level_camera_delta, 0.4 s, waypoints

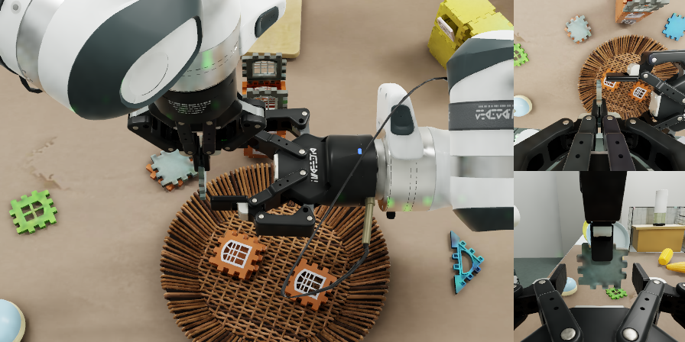R -44 680 398, -100 0 -1, -1 1 100, 72. L -57 656 400, 0 100 0, 100 0 1, 6. Camera 867, 0 86 51, 100 0 0

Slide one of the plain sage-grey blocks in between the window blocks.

R543501493500500500501 L501499498500500500494
